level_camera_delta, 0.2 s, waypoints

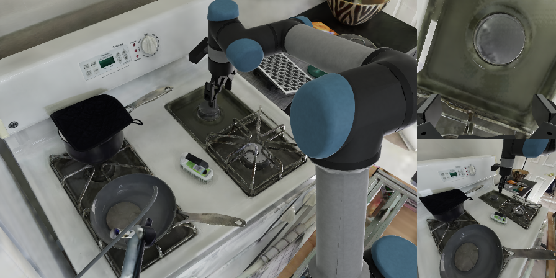R 41 822 864, 1 100 0, 52 0 85, 85. Camera 921, 0 76 65, 100 -1 0

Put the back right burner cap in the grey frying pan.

R468526542500501500501
